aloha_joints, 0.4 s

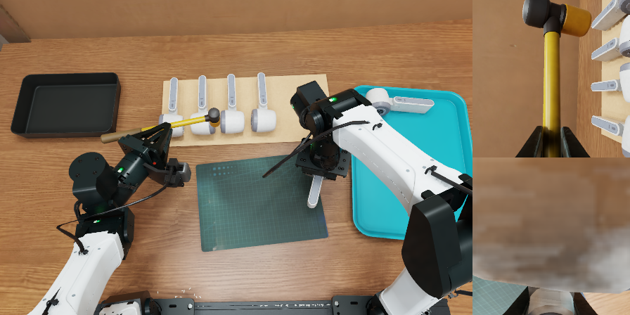R joints 23 107 79 -69 3 40, 293 -135 84, -10 -9 -99, -30 -95 12, 21. L joints 7 72 22 36 37 90, 356 191 194, 85 -50 -18, -23 -4 -97, 13. Camera 65 39 801, 35 2 -94, -1 -100 -2
[0.118, 1.262, 0.392, 0.629, 0.640, 1.569, 0.14, 0.408, 1.874, 1.386, -1.207, 0.048, 0.707, 0.22]

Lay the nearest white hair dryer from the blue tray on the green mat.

[0.118, 1.262, 0.392, 0.629, 0.640, 1.569, 0.00, 0.574, 1.821, 1.247, -1.050, -0.038, 1.165, 0.00]
